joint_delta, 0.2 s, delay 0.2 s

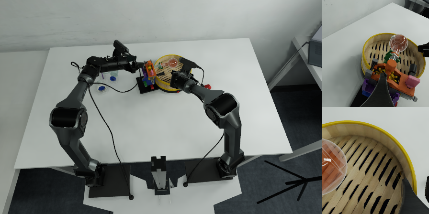R joints 31 115 -81 -55 51 98, 463 -173 107, 62 -36 -70, -53 -85 -2, 21. L joints -7 105 -86 -67 48 78, 464 80 241, 47 -75 -47, -81 -58 12, 55. Camera -144 -4 924, 46 -1 -89, -6 -100 -1

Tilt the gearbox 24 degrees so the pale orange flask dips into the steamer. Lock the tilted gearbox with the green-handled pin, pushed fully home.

R503500496511509489501 L500500500500500500501
